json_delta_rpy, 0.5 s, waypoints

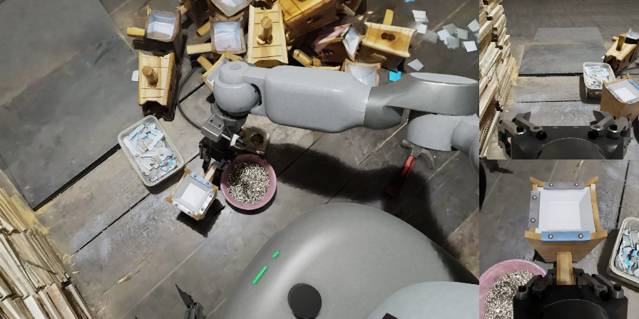R 436 -68 96, -11 48 -87, 98 20 -1, 24. L 306 203 253, 81 -12 -58, -15 -99 1, 97. Camera 262 9 1012, 15 -17 -97, -74 -68 0

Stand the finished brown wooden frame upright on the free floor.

{"right": {"position": {"x": 2.3, "y": 2.2, "z": 57.7}, "rotation": {"roll": 0.6, "pitch": -0.7, "yaw": 0.2}, "grip": 0.00}}
